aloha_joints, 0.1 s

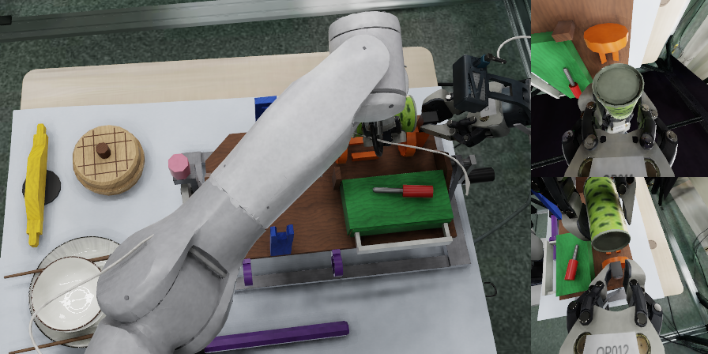R joints 26 -73 -100 -64 -13 -51 -64, 529 -204 197, 15 83 -54, 98 -18 0, 21. L joints 18 -106 -40 -47 -132 42 82, 528 -133 220, 23 -25 -94, 97 3 23, 57. Camera 129 62 1014, 37 -3 -93, -7 -100 0
[0.313, -1.850, -0.700, -0.818, -2.310, 0.733, 1.433, 0.45, 0.455, -1.282, -1.748, -1.125, -0.227, -0.891, -1.121, 0.17]

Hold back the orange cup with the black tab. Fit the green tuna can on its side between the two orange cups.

[0.284, -1.827, -0.574, -0.790, -2.373, 0.699, 1.352, 0.13, 0.458, -1.280, -1.752, -1.126, -0.223, -0.889, -1.118, 0.00]
